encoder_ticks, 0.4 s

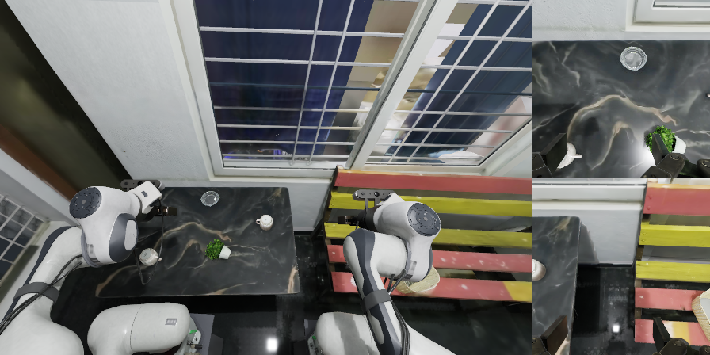R joints -4 -64 -5 -164 -1 126 -9, 348 -347 376, 46 0 -89, 3 -100 1, 88. L joints 5 -63 7 -164 1 127 6, 347 363 368, 45 -2 -89, 4 -100 4, 88. Camera -47 -20 1081, 64 0 -77, 4 -100 3
2000,1315,1987,187,2034,3482,1941,88,2110,1333,2123,185,2057,3488,2121,88

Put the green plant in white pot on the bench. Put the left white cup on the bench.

2084,1349,2059,168,2063,3492,1952,88,2196,1415,2124,151,2071,3532,2064,88
